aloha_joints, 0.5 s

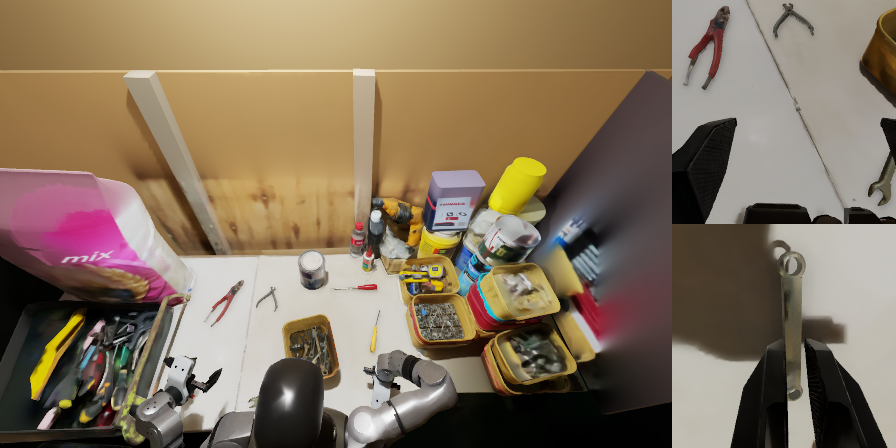R joints -85 -82 117 -18 -32 -26 35, 157 -214 27, -9 3 -100, 19 98 1, 9. L joints 23 39 73 -46 -19 72 -79, 160 291 187, 76 -27 -59, -31 -95 4, 82. Camera -50 -61 1051, 66 0 -75, 3 -100 2
[0.396, 0.676, 1.280, -0.802, -0.325, 1.248, -1.383, 1.00, -1.484, -1.436, 2.045, -0.317, -0.556, -0.460, 0.618, 0.11]

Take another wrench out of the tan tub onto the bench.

[0.396, 0.676, 1.280, -0.802, -0.325, 1.248, -1.383, 1.00, -1.439, -1.403, 2.062, -0.298, -0.585, -0.420, 0.593, 0.27]
